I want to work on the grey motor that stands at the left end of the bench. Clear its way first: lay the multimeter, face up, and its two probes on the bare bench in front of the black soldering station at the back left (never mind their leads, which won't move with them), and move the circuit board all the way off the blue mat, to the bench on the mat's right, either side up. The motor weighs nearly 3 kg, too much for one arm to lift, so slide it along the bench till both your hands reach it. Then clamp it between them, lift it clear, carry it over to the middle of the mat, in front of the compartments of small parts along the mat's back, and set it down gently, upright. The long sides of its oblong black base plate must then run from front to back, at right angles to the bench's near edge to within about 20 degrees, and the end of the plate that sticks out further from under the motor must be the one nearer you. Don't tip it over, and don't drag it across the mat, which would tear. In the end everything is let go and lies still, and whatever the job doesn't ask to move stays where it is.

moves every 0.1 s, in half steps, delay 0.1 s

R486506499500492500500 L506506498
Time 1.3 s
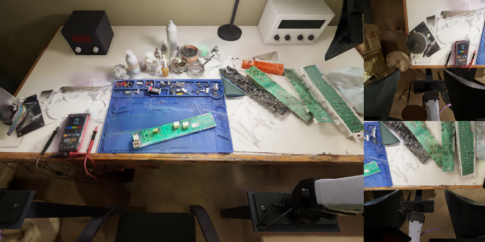C560 R590561326501589545600500498087 L352558326500588547600501499087

R472514496498486498500 L512512497
R448524495498472496500 L520518495
R430526492500462494500 L530516492
R447512489504468496500 L523504489506496500500
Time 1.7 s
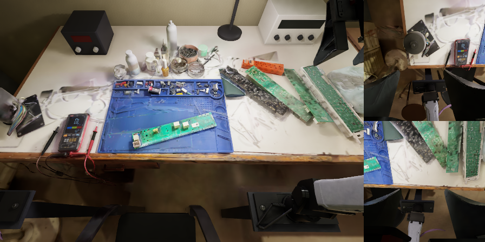C560 R584565327497591541600500507087 L354563326501590544600500498087

R447508485504466496500 L527508487506494500500
R439512487504462494500 L533518488508492500500
R443512489504466496500 L531516488506494500500
R443516489504464496500 L531518486504492500500
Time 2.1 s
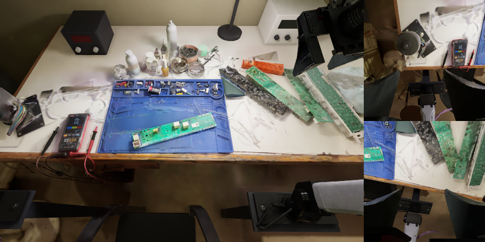C560 R574570326491592539597498525087 L360567325501589545600500498087

R437518489504462496500 L537524488506492500500
R445512487504466496500 L531520488506492500500
R443514487502464496500 L531520486506490500500
R437518489504460496500 L535524488506490500500
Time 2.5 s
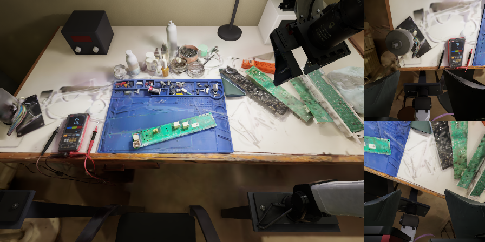C560 R564575325486593535590497543087 L366573324501589545600500498087

R445514489504466496500 L531520490504492500500
R443518489502464496500 L531522490504490500500
R436522491502462496500 L534524492508490500500
R446520491500466498500 L529518490506490500500
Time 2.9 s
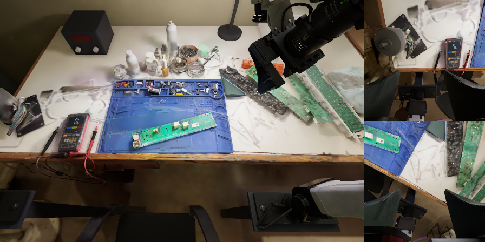C560 R554578323481593533581495559087 L372578322500589545600500499087

R444526491498464496500 L529520490506490500500
R434532494496460496500 L532526492508490500500
R440530493496464498500 L528520492506490500500
R438532493496464498500 L528522492506490500500
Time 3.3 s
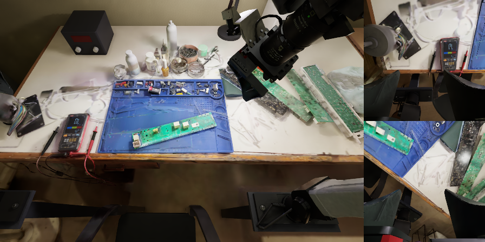C560 R545583322478593528568494573087 L379584321499589545600501500087

R430532490496460498500 L532524496508490500500
R438528491496464498500 L526520493506490500500
R437532489496462498500 L528522492506490500500
R428532490496458500500 L534526496508490498500
